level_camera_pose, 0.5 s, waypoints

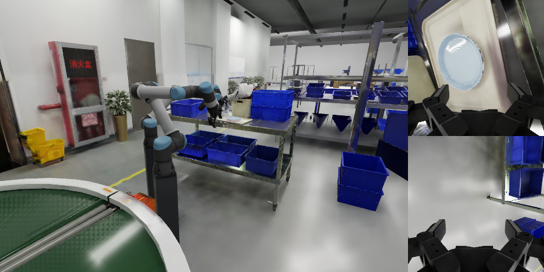R 93 330 1408, 29 85 44, 47 -53 71, 85. L 235 412 2448, 40 86 32, -67 51 -53, 85. Camera 659, 0 29 96, 100 0 0
R523582602529585544547447571085 L559603862540586532433551447085

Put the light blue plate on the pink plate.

L557598860540586532432551447085
